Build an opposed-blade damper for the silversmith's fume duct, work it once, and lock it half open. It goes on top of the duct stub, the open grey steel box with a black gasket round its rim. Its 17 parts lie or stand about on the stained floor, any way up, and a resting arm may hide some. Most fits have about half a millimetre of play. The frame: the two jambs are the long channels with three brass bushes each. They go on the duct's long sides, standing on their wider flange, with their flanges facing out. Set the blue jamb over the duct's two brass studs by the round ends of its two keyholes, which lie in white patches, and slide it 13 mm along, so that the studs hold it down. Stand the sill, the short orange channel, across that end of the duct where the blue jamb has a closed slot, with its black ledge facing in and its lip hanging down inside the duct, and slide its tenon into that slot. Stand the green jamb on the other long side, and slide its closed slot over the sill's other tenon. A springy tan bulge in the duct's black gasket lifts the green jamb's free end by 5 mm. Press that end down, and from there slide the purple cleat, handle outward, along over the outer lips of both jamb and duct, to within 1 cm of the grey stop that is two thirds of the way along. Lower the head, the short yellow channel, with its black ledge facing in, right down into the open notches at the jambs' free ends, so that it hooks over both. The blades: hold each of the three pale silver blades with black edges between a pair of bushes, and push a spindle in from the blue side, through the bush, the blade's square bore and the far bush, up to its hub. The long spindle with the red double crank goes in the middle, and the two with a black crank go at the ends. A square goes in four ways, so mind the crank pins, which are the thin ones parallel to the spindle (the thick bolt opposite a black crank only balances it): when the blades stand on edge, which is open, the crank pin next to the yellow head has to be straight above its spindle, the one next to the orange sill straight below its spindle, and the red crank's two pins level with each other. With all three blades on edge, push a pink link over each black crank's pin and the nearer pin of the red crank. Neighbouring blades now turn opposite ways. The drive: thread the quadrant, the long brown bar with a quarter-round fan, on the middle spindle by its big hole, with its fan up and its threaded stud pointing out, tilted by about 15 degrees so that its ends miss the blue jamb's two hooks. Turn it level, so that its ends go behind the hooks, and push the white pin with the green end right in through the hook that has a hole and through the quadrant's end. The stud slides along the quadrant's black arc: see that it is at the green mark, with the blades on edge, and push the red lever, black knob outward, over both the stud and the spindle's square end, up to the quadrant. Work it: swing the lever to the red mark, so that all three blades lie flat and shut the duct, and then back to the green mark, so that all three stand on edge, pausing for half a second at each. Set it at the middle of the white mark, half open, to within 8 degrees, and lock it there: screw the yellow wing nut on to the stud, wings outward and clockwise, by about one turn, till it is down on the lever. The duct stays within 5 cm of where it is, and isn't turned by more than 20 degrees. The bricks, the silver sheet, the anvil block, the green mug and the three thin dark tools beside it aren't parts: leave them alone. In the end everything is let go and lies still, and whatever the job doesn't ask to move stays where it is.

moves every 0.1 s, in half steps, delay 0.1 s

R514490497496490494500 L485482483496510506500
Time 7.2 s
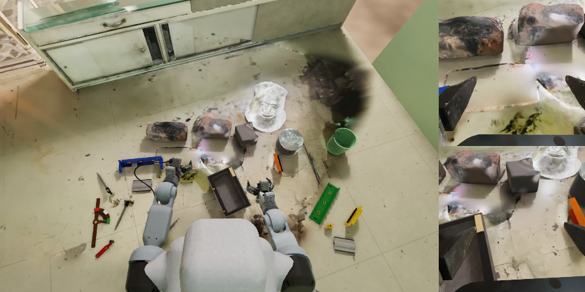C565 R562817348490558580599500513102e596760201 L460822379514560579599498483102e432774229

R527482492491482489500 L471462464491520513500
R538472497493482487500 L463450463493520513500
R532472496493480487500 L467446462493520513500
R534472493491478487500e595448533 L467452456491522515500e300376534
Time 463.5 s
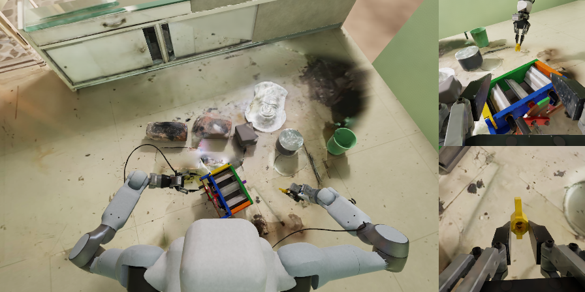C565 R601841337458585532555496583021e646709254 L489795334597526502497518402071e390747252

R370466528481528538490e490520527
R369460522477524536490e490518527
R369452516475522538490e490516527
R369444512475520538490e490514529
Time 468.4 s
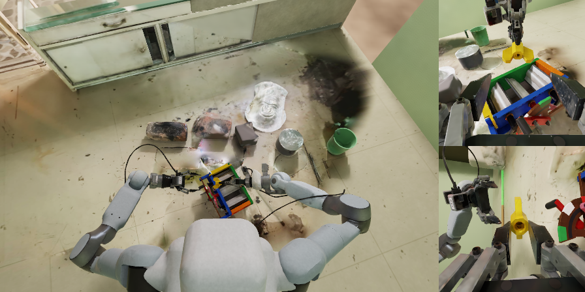C565 R511799335404528505528595515021e633721282 L493797334596526502498517402071e391748252

L556510500
L544508501
L538506501
L530504502
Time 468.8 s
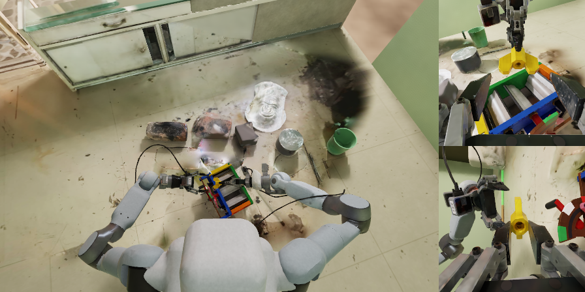C565 R511799335404528505528595515021e633721282 L502799335597526502497517402071e395753254

L526502500
L520502500
L520502500
L518502501
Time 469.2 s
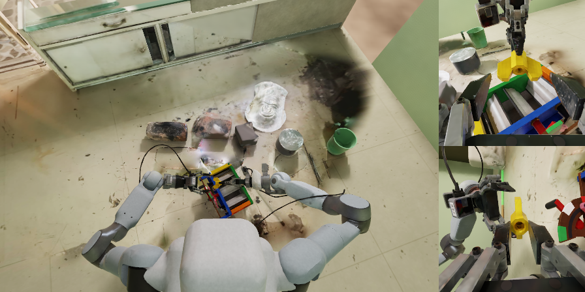C565 R511799335404528505528595515021e633721282 L506800335597526502497518402071e397754255

L518504501
L518504501
L514502501
L508500499
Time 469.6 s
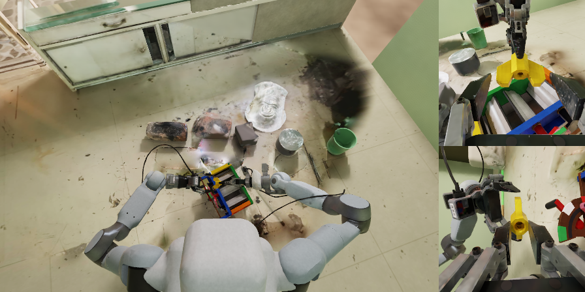C565 R511799335404528505528595515021e633721282 L509801335597526502497517402071e398755255

hold
hold
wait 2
L502500500500500498460
L502500500500500498460
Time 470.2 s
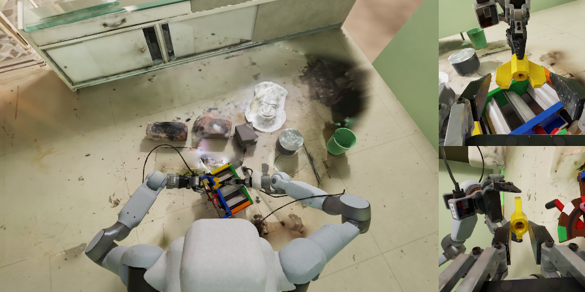C565 R511799335404528505528595515021e633721282 L509801335597526502497518402061e399756255

L500500500500500500460
L500500500500500500460
L500500500500500500460
L500500500500500500460
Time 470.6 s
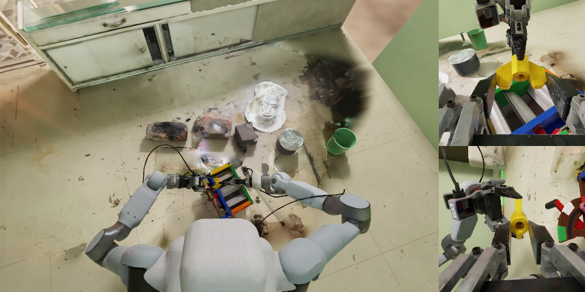C565 R511799335404528505528595515021e633721282 L509801335597525502498518402056e399756255

hold
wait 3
R500500500500500500516
R500500500500500500516
R500500500500500500513
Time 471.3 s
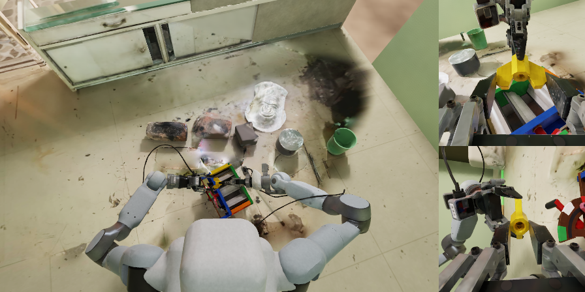C565 R511799335404528505528595515033e633721282 L509801335597525502498518402056e399756255

hold
R508498499
R518496499
R536490499
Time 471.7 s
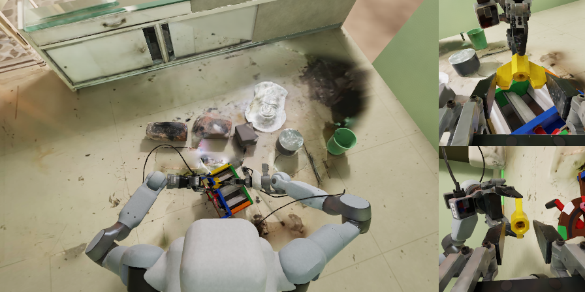C565 R512798335404528505528595515035e634720282 L509801335597525502498518402056e399756255

R542488501e515472493
R538490501e514472495
R532494500
R528494500
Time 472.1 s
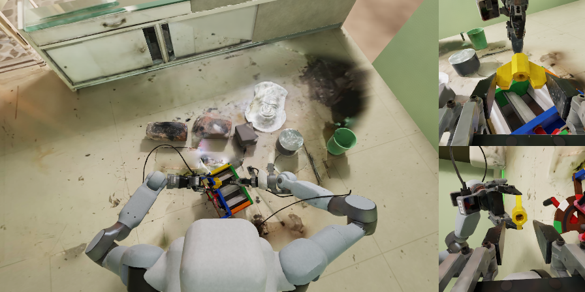C565 R519796335404527505528595516035e636716280 L509801335597525502498518402056e399756255

R522496500
R518496501
R518496499
R518496501e504482504
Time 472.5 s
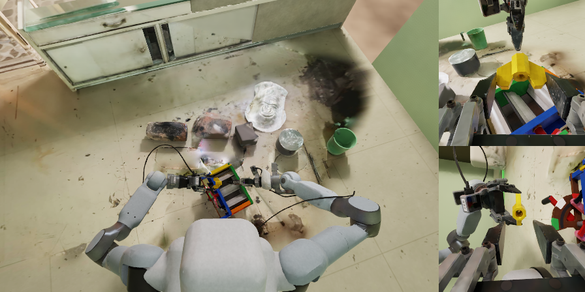C565 R523795335404528505528595516036e637714279 L509801335597525502498518402056e399756255

R518496501e502480506
R514498501
R510500501
R504500502
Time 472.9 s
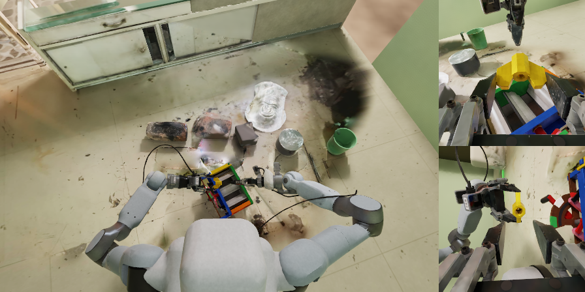C565 R525794334404528505528595515036e638712280 L509801335597525502498518402056e399755255

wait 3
R498498506510488493500 L481508493484494499490
R495494510519476486500 L463518487470488500490
R489484519523470486500 L450528482464486503490
R489484519521470486500 L452526482464488503490
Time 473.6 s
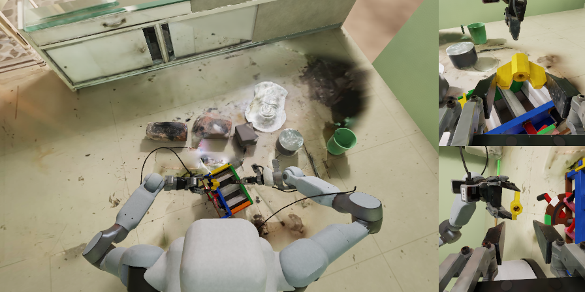C565 R524794335407535494532590529036e636709284 L504803333596526504504500400056e396754252

R490486521521470484500e474466554 L452524482462488503490
R489488519523470484500e472458556 L451524484462486503490
R489490517523470484500 L450524482464486503490
R491490517523470484500 L452524482464488503490
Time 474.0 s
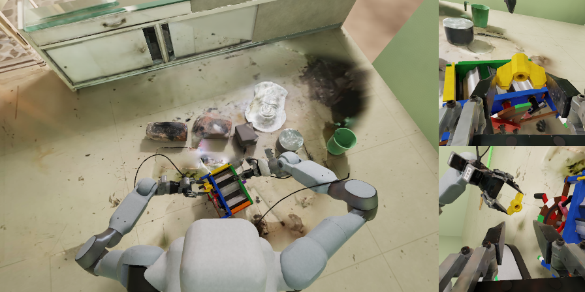C565 R523792338414547481533580550036e631704293 L495807330596529506514474404056e392750248

R489488517521470484500 L453526484464488503490
R489488517521470484500e460450553 L451526484464486503490
R489490515521470482500e456442554 L450534482462486503490
R493490515523468482500 L450540482464486501490
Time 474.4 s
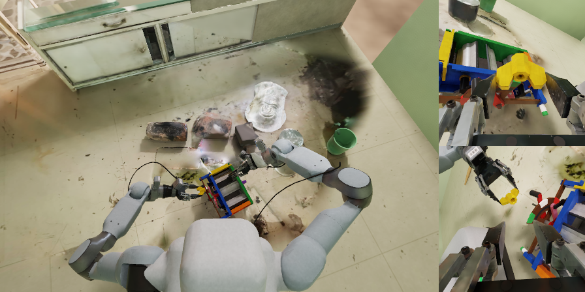C565 R521791341425560472529568568036e624696302 L486813326595532507523450416056e390748246

R493488515523468484500 L457546485468488500490
R491490517523470484500 L459554487472490502490
R489490517521470484500e447442540 L471550492478492502490
R489488515521470484500e441436541 L479548494484494501490
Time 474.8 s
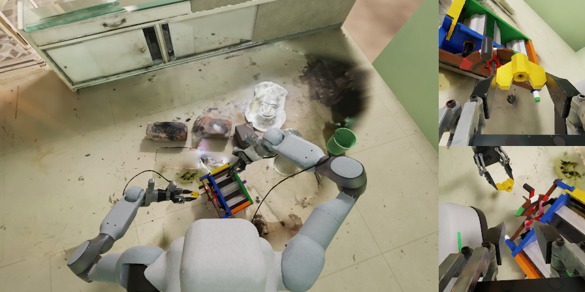C565 R520789344440573467519553583036e616687310 L479822324594534507529435430056e390748245

R493490515523470482500 L486542497488494501490
R493490513523468482500 L486540497490496501490
R489490511521468484500 L492532499494498500490
R489488513519470484500 L494530500
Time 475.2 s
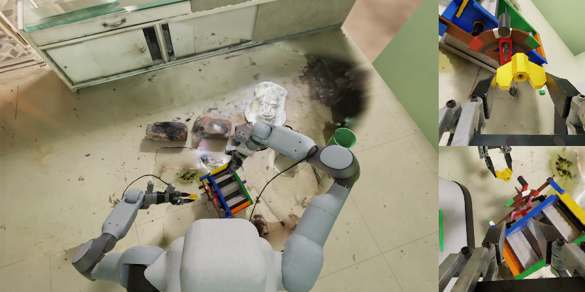C565 R519787347456584469505537593036e606677315 L476830323593535507531431435056e392750246

R494494506511482489500e457458513 L498518500
R492494507513482491500e457456511 L500516500
R499498510515478487500 L502516502
R492494505511482491500 L504512502
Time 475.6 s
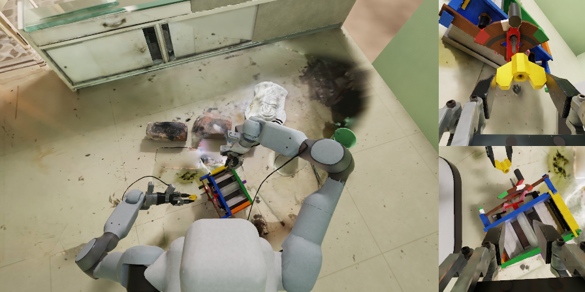C565 R518786349468591472494528596036e598669318 L476833323593535507531431435056e394752247

R492494505512484493500 L504510504
R497496508513482491500 L506510506
R490494505510484493500e466472505 L508508503
R496498500504494496500e476480502 L508506503
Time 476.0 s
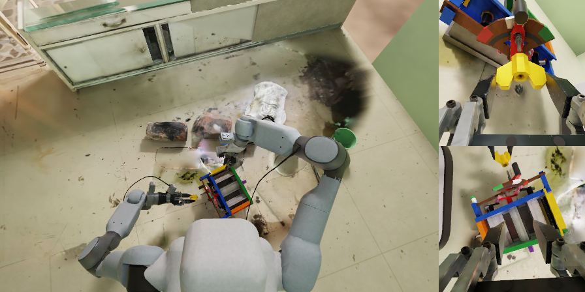C565 R517785351476594476485521597036e593665319 L478835324593535507531430435056e395753248

L508504505
L506504506
L502502504
hold
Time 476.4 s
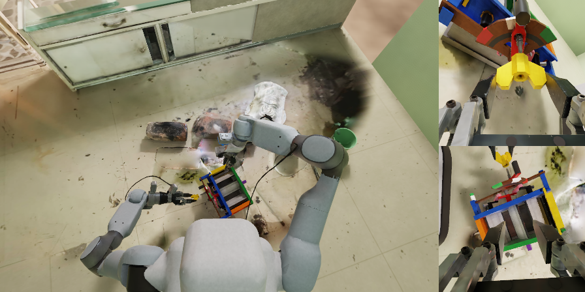C565 R518785351477594476485521597036e591663319 L479836324593535507531430435056e396754249

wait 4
L504496500498500500490
L508492501
L512492503
L511496507
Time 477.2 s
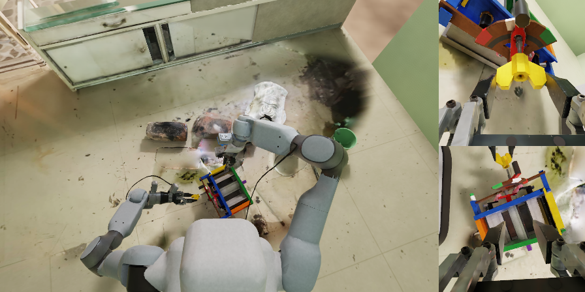C565 R518785350477594476485521597036e591663319 L480835324593535507531430436056e396754249

L508498505
L510498505
L512500505
L512498505
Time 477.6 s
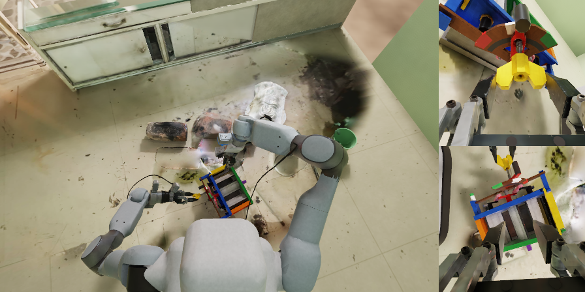C565 R518785350477594476485521597036e591663319 L482835326593535507531430436056e397755249

L512498505
L512500505
L510500505
L510498505
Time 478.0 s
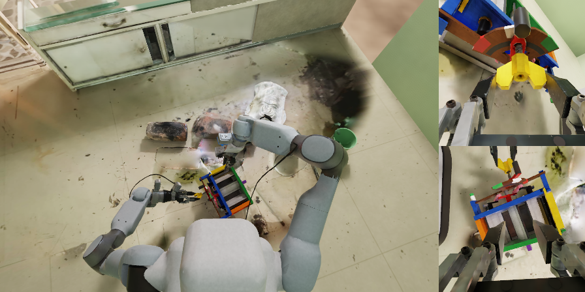C565 R518785350477594476485521597036e591663319 L484835327593535507531430436056e398756250

L513498507
L510498505
L510498505
L513498507
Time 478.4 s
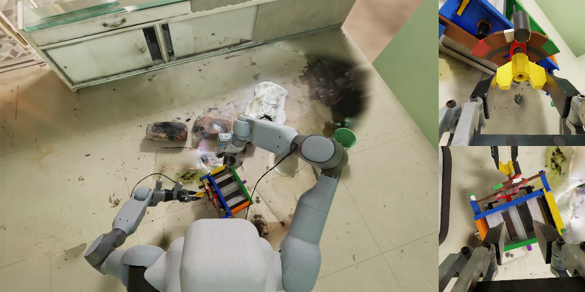C565 R518785350477594476485521597036e591663319 L486835327593535507531430436056e399756251

L513498507
L506498504
hold
hold
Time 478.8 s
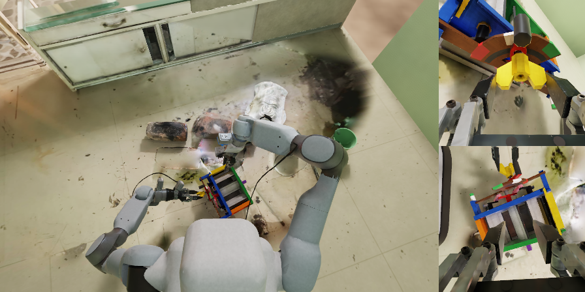C565 R518785350477594476485521597036e591663319 L487835328593535507531430436056e399756251

hold
L500500500
hold
L500502502515498507490
L500502504527498516490
L504496498533500517490
L504494496535502515490
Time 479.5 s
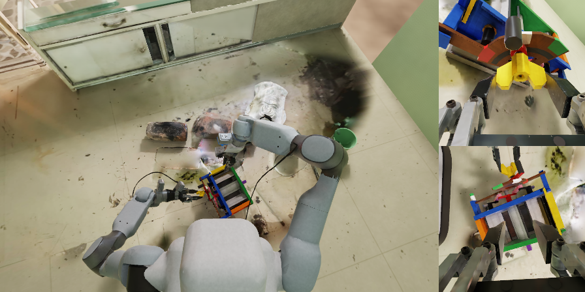C565 R518785350477594476485521597036e591663319 L486836329590542514538444426056e397755247

L504494496535502515490
L504494496533502515490
L506494496533502515490
L506494496533502515490
